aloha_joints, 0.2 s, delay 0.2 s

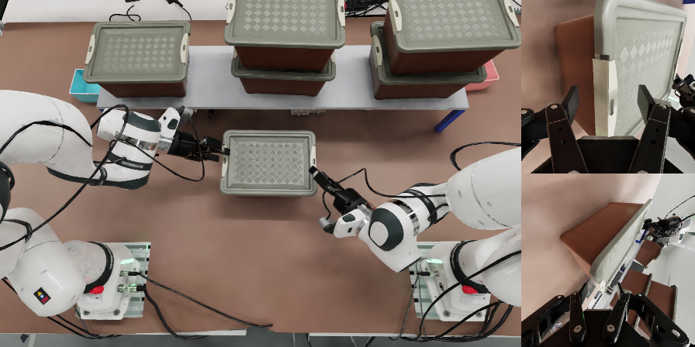R joints 32 5 40 -162 -137 118 50, 265 -119 140, 78 52 -35, 0 56 83, 63. L joints -46 2 14 -152 -100 138 56, 326 173 135, -1 -78 -63, 0 -63 78, 64. Camera -43 32 1036, 32 2 -95, 0 -100 -3
[-0.808, 0.041, 0.241, -2.654, -1.739, 2.402, 0.984, 0.73, 0.561, 0.094, 0.697, -2.833, -2.390, 2.061, 0.864, 0.72]

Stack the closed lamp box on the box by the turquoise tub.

[-0.820, 0.077, 0.231, -2.626, -1.748, 2.412, 0.994, 0.73, 0.555, 0.152, 0.678, -2.805, -2.408, 2.037, 0.847, 0.73]
